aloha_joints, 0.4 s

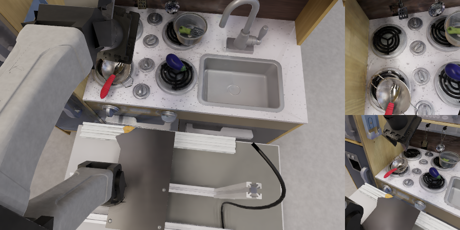R joints 0 70 52 -34 -4 9, 298 19 260, 63 7 -78, -7 -99 -15, 48. Camera -4 -143 703, 35 3 -94, 10 -100 0
[0.005, 1.214, 0.909, -0.586, -0.064, 0.154, 0.64]

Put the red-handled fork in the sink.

[0.059, 1.246, 0.726, -0.485, -0.108, 0.292, 0.66]
